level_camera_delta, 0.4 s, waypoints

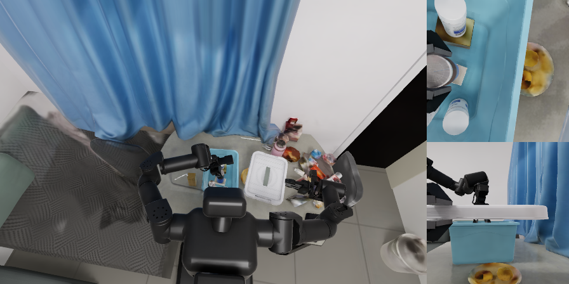R 439 1214 518, -96 -4 29, -4 100 1, 20. L 56 1272 600, 37 93 3, 8 1 -100, 41. Camera 1410, 1 84 55, 100 -1 0

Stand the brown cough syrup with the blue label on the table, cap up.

R500500500500500500480 L455354497500500500487
